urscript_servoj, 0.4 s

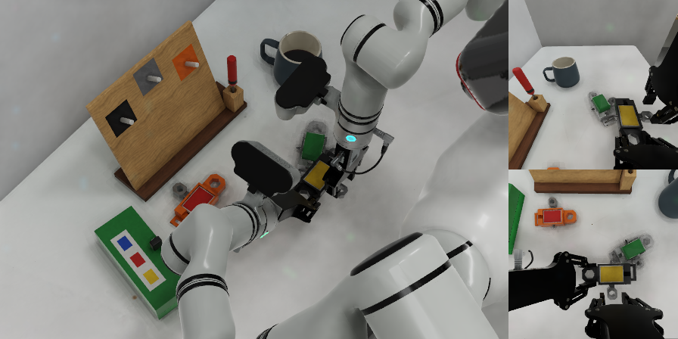R joints 59 112 45 90 51 -92 -101, 225 -34 93, 0 0 -100, 5 -100 0, 34. L joints -25 -100 -53 -76 -88 50 255, 263 14 67, 4 -70 -71, -100 -5 0, 32. Camera -31 463 1079, 33 -37 -87, -75 -66 0
servoj([1.0366, 1.9491, 0.7809, 1.5719, 0.8955, -1.6106, -1.7607]) # right
rq_move(116) # right
servoj([-0.4304, -1.7478, -0.9332, -1.3288, -1.5348, 0.8801, 4.4539]) # left
rq_move(125) # left

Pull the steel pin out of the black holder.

servoj([1.0128, 1.9592, 0.7414, 1.5339, 0.8725, -1.5579, -1.7766]) # right
rq_move(117) # right
servoj([-0.4307, -1.7478, -0.9332, -1.3288, -1.5348, 0.8816, 4.4539]) # left
rq_move(171) # left
